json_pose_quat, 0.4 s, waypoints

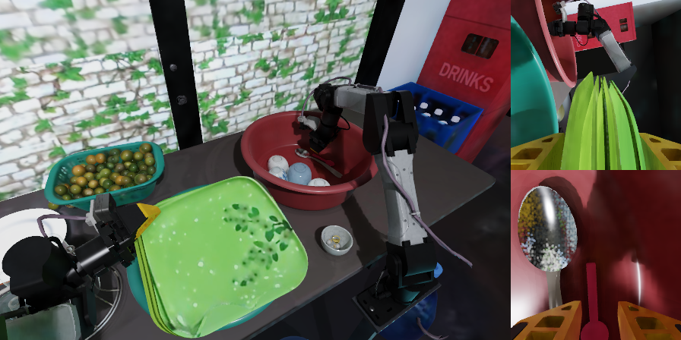R 493 -467 51, 22 -8 -97, 27 -95 14, 23. L 283 128 238, 21 -98 6, -17 2 99, 46. Camera -87 117 651, 65 -36 -67, -48 -88 0
{"right": {"position": [0.493, -0.467, 0.051], "rotation": [0.055, 0.983, 0.141, 0.103], "gripper": 0.023}, "left": {"position": [0.283, 0.128, 0.238], "rotation": [0.713, 0.687, 0.018, 0.138], "gripper": 0.046}}

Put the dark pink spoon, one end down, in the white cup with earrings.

{"right": {"position": [0.493, -0.466, 0.020], "rotation": [0.053, 0.984, 0.141, 0.091]}, "left": {"gripper": 0.002}}
